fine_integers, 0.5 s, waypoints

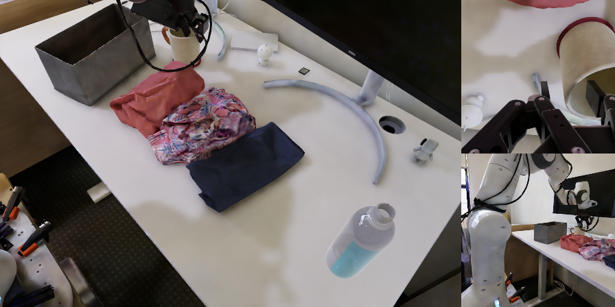R 734 116 110, 36 9 -93, -21 98 1, 44. Camera 232 -529 582, 46 44 -78, 72 -70 3
73378,11619,10998,-2934,27439,724,4374

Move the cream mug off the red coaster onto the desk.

74054,11935,8828,-2880,27444,551,4412
